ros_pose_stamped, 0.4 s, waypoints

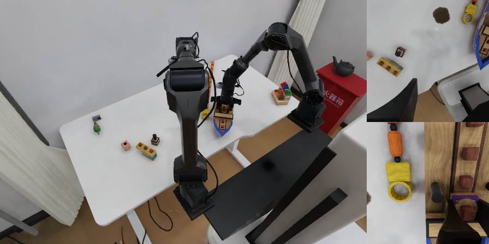R 278 -115 74, 0 -1 -100, -70 -71 1, 30. L 293 113 311, 7 -6 -100, -45 -89 2, 115. Camera -257 508 932, 53 -37 -77, -57 -82 0
right_pose: {position: {x: 0.2783, y: -0.1154, z: 0.0739}, orientation: {x: 0.926, y: -0.379, z: 0.001, w: 0.005}}
right_gripper: {position: 0.0303}
left_pose: {position: {x: 0.2926, y: 0.1133, z: 0.3114}, orientation: {x: 0.972, y: -0.231, z: 0.042, w: 0.020}}
left_gripper: {position: 0.1153}

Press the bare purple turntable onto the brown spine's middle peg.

right_pose: {position: {x: 0.2798, y: -0.1147, z: 0.0742}, orientation: {x: 0.926, y: -0.378, z: 0.004, w: 0.002}}
right_gripper: {position: 0.0513}
left_pose: {position: {x: 0.2928, y: 0.1132, z: 0.3116}, orientation: {x: 0.972, y: -0.231, z: 0.042, w: 0.019}}
left_gripper: {position: 0.1150}
